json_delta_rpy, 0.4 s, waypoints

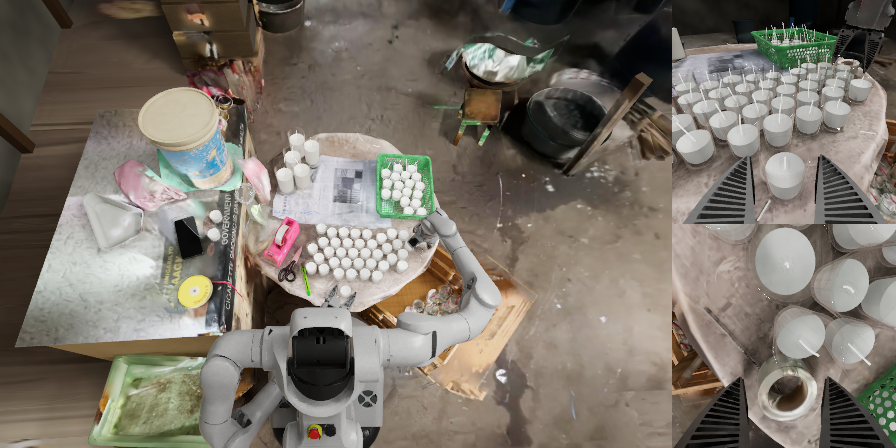R 549 -432 31, 26 -13 -96, 78 61 13, 87. L 305 -81 46, 77 -38 -51, -45 -89 -1, 71. Camera -134 -23 1453, 47 -1 -88, -1 -100 1

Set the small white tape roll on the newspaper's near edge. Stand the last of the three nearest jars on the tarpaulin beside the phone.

{"right": {"position": {"x": 4.3, "y": -1.3, "z": 1.7}, "rotation": {"roll": 0.4, "pitch": -0.1, "yaw": -0.2}, "grip": 0.74}, "left": {"position": {"x": 0.4, "y": -1.1, "z": -0.7}, "rotation": {"roll": -0.6, "pitch": -0.1, "yaw": -0.1}, "grip": 0.59}}
